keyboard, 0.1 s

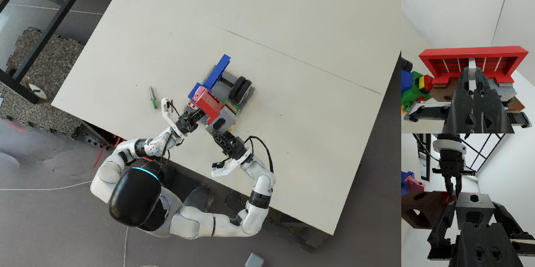R 46 1065 263, -72 -25 65, -12 -87 -48, 79. L 21 1087 342, 76 -38 53, -11 -88 -47, 12. Camera 1398, 0 97 23, 100 0 0

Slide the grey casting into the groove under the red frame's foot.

R> d7 f3 s6 L> s1 e1 x12
